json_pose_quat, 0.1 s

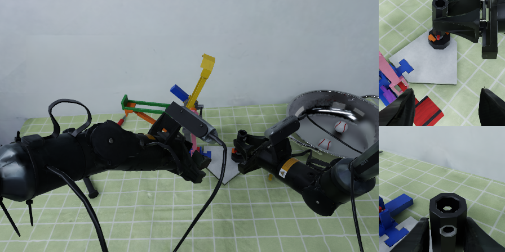R 414 -96 87, 81 54 -23, 55 -83 0, 23. L 310 23 171, 46 -56 -69, -77 -64 1, 48. Camera 13 14 547, 71 4 -70, 0 -100 -7
{"right": {"position": [0.414, -0.096, 0.087], "rotation": [0.181, -0.750, -0.226, -0.595], "gripper": 0.023}, "left": {"position": [0.310, 0.023, 0.171], "rotation": [0.172, 0.833, -0.386, 0.357], "gripper": 0.048}}

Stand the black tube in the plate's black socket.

{"right": {"position": [0.414, -0.096, 0.077], "rotation": [0.178, -0.753, -0.227, -0.591], "gripper": 0.000}, "left": {"position": [0.310, 0.023, 0.172], "rotation": [0.171, 0.832, -0.387, 0.358], "gripper": 0.049}}
